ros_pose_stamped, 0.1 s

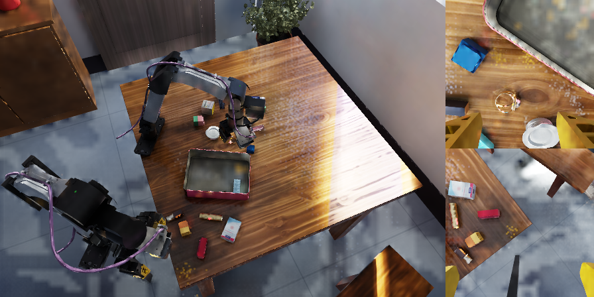R 273 -277 311, 46 0 -89, -1 -100 -1, 93. L 368 248 101, 1 -5 -100, -74 -68 3, 57. Camera 495 -430 1084, -14 53 -84, 97 24 -1
right_pose: {position: {x: 0.2734, y: -0.2773, z: 0.3106}, orientation: {x: -0.972, y: 0.007, z: -0.235, w: 0.004}}
right_gripper: {position: 0.0930}
left_pose: {position: {x: 0.3680, y: 0.2483, z: 0.1012}, orientation: {x: 0.915, y: -0.402, z: 0.014, w: 0.024}}
left_gripper: {position: 0.0574}

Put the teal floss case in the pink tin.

right_pose: {position: {x: 0.2733, y: -0.2772, z: 0.3107}, orientation: {x: -0.972, y: 0.007, z: -0.235, w: 0.004}}
left_pose: {position: {x: 0.3503, y: 0.3230, z: 0.1023}, orientation: {x: 0.963, y: -0.267, z: 0.025, w: 0.010}}
left_gripper: {position: 0.0577}
